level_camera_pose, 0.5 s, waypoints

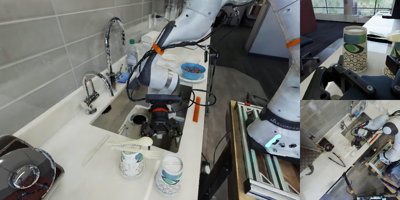R 66 429 291, 5 15 -99, -100 1 -5, 88. Camera 500, 3 61 79, 100 -5 0
R516607323505515401400501495088

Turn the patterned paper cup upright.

R520607321507499400400500493088
